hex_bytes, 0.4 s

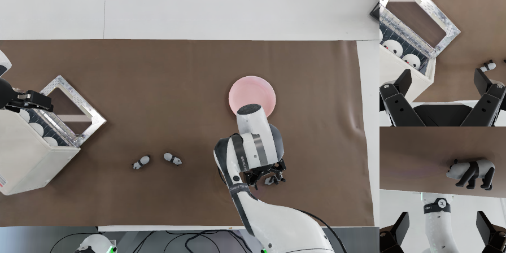R 289 790 -130, 35 61 -71, 91 -5 40, 88. L -421 554 107, 2 100 -9, 100 -2 0, 88. Camera 879, 0 99 11, 100 0 0

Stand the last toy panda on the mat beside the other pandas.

81B7FD80B8078077EE000800800800800800800000
